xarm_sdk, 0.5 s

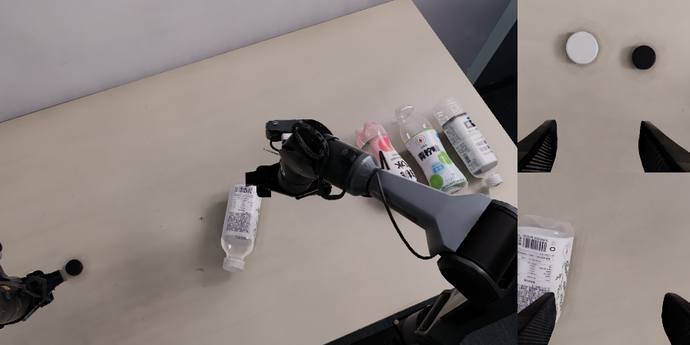R 308 -161 145, 17 -1 -99, -33 -94 -4, 74. L 289 320 129, 28 2 -96, 14 -99 2, 54. Camera 1 18 945, 40 -16 -90, -36 -93 0
right.set_servo_cartesian([308.3, -161.1, 145.0, -177.5, -9.4, -19.7])
right.set_gripper_position(634)
left.set_servo_cartesian([288.5, 319.8, 128.7, 179.0, -16.1, 8.3])
left.set_gripper_position(465)

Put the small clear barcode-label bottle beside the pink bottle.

right.set_servo_cartesian([287.2, -70.6, 148.5, -173.5, -7.7, -29.8])
right.set_gripper_position(643)
left.set_servo_cartesian([290.1, 320.5, 132.8, 178.4, -17.0, 8.8])
left.set_gripper_position(472)
